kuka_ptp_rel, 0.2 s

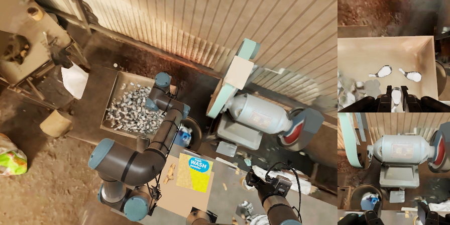R joints -71 -53 -111 -79 83 -165, 366 -234 417, 46 2 -89, 3 -100 0, 63. L joints 89 -61 98 -127 -90 177, 623 302 27, 0 -1 -100, 3 -100 1, 18. Camera 301 143 1234, 20 7 -98, 38 -92 1

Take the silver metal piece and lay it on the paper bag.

R: PTP_REL {A1 1.94, A2 0.24, A3 -1.75, A4 -0.02, A5 0.97, A6 -3.70}
R: GRIP(33.5)
L: PTP_REL {A1 -0.03, A2 -3.88, A3 2.35, A4 1.21, A5 -0.89, A6 -4.43}
L: GRIP(0.2)
